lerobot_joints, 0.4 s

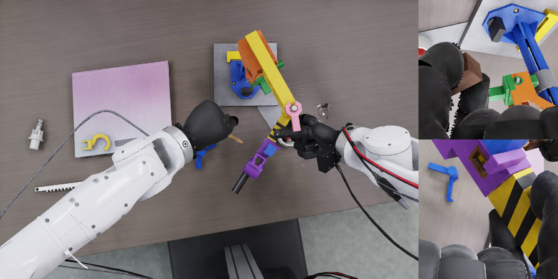R joints -8 -22 -20 -114 113 24 -16, 409 -105 223, 48 88 0, -3 1 100, 23, tips 11 -123 195, 15 -160 189, -3 -123 118, 10 -123 107, 23 -120 99. L joints 7 -44 18 -102 26 -6 -6, 446 18 203, -14 -25 -96, 77 -63 5, 13, tips -15 129 193, -17 151 191, -27 122 116, -12 121 111, 6 120 104. Camera 347 50 1167, 8 -1 -100, -16 -99 0
{"right_j1.pos": -8.1, "right_j2.pos": -21.5, "right_j3.pos": -19.7, "right_j4.pos": -113.6, "right_j5.pos": 113.0, "right_j6.pos": 24.3, "right_j7.pos": -15.7, "right_grip.pos": 25, "right_thumb_x.pos": 11.3, "right_thumb_y.pos": -123.4, "right_thumb_z.pos": 194.9, "right_index_x.pos": 14.5, "right_index_y.pos": -160.1, "right_index_z.pos": 189.4, "right_middle_x.pos": -2.5, "right_middle_y.pos": -122.6, "right_middle_z.pos": 118.2, "right_ring_x.pos": 10.1, "right_ring_y.pos": -123.0, "right_ring_z.pos": 107.3, "right_little_x.pos": 23.4, "right_little_y.pos": -120.4, "right_little_z.pos": 99.0, "left_j1.pos": 6.9, "left_j2.pos": -44.3, "left_j3.pos": 18.3, "left_j4.pos": -102.2, "left_j5.pos": 25.8, "left_j6.pos": -6.2, "left_j7.pos": -6.4, "left_grip.pos": 14, "left_thumb_x.pos": -15.1, "left_thumb_y.pos": 129.0, "left_thumb_z.pos": 193.0, "left_index_x.pos": -17.0, "left_index_y.pos": 151.1, "left_index_z.pos": 191.1, "left_middle_x.pos": -27.4, "left_middle_y.pos": 122.3, "left_middle_z.pos": 116.5, "left_ring_x.pos": -11.8, "left_ring_y.pos": 120.6, "left_ring_z.pos": 111.4, "left_little_x.pos": 6.1, "left_little_y.pos": 119.5, "left_little_z.pos": 103.6}

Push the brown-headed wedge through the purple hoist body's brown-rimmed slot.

{"right_j1.pos": -8.1, "right_j2.pos": -21.5, "right_j3.pos": -19.7, "right_j4.pos": -113.6, "right_j5.pos": 113.0, "right_j6.pos": 24.3, "right_j7.pos": -15.7, "right_grip.pos": 0, "right_thumb_x.pos": 11.3, "right_thumb_y.pos": -123.4, "right_thumb_z.pos": 194.9, "right_index_x.pos": 14.4, "right_index_y.pos": -160.4, "right_index_z.pos": 189.6, "right_middle_x.pos": -2.5, "right_middle_y.pos": -122.6, "right_middle_z.pos": 118.2, "right_ring_x.pos": 10.1, "right_ring_y.pos": -123.0, "right_ring_z.pos": 107.3, "right_little_x.pos": 23.5, "right_little_y.pos": -120.3, "right_little_z.pos": 99.1, "left_j1.pos": 5.3, "left_j2.pos": -48.3, "left_j3.pos": 16.5, "left_j4.pos": -102.7, "left_j5.pos": 23.4, "left_j6.pos": -3.4, "left_j7.pos": -9.9, "left_grip.pos": 0, "left_thumb_x.pos": -15.1, "left_thumb_y.pos": 129.0, "left_thumb_z.pos": 193.0, "left_index_x.pos": -17.1, "left_index_y.pos": 151.1, "left_index_z.pos": 191.1, "left_middle_x.pos": -27.5, "left_middle_y.pos": 122.3, "left_middle_z.pos": 116.4, "left_ring_x.pos": -11.8, "left_ring_y.pos": 120.6, "left_ring_z.pos": 111.4, "left_little_x.pos": 6.1, "left_little_y.pos": 119.5, "left_little_z.pos": 103.6}
